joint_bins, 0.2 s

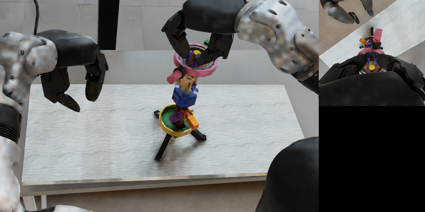R joints -101 -34 63 17 0 15 39, 335 40 313, -9 5 -99, 52 86 0, 15, tips -19 88 122, -17 111 114, -53 60 56. L joints -81 92 -73 12 -30 -23 -44, 274 218 266, -26 -17 -95, 73 -68 -7, 22, tips 2 67 127, 1 96 130, 42 40 58. Camera -135 202 780, 61 -16 -78, -8 -99 14

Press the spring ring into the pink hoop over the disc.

130 128 129 125 128 129 126 0 128 128 128 128 128 128 128 128 128 128 128 128 128 128 128 128 74 128 128 128 128 128 128 128 128 128
